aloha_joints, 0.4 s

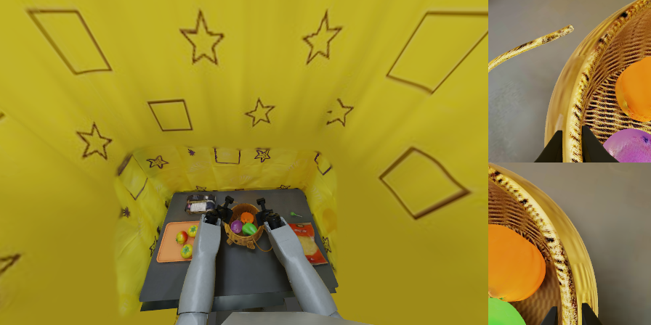R joints 4 -2 19 87 -3 -48 -1, 529 -40 136, 54 19 -82, 31 -95 -2, 14. L joints -4 -1 1 -84 -30 31 40, 552 142 136, 55 -37 -75, -54 -84 2, 11. Torso joints -66. Base. Camera 158 61 985, 69 0 -73, 0 -100 0
[-0.072, -0.021, 0.024, -1.474, -0.519, 0.541, 0.697, 0.12, 0.064, -0.043, 0.334, 1.513, -0.058, -0.833, -0.025, 0.15, -0.066, 0.000, 0.000, 0.000]

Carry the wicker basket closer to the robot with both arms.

[-0.083, -0.022, 0.016, -1.495, -0.525, 0.550, 0.698, 0.00, 0.078, -0.047, 0.331, 1.539, -0.058, -0.843, -0.028, 0.00, -0.066, 0.000, 0.000, 0.000]
